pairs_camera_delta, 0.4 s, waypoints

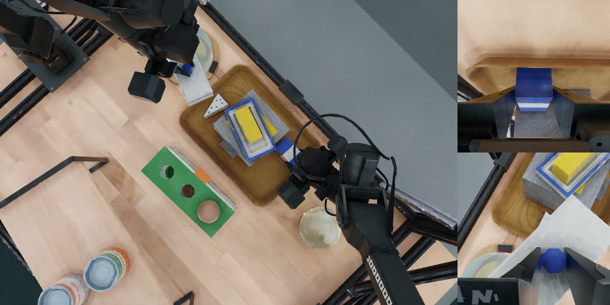R -80 -161 559, 47 24 85, -35 94 -7, 17. L 160 15 702, -42 -41 81, -73 68 -3, 37. Camera 732, 0 -7 -100

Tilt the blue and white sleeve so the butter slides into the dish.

R: position x=+0 y=+0 z=+0 rotation rx=+0.0 ry=-0.1 rz=+0.0 grip=-17 | L: position x=-1 y=+2 z=+4 rotation rx=+0.1 ry=+0.0 rz=+0.0 grip=+13
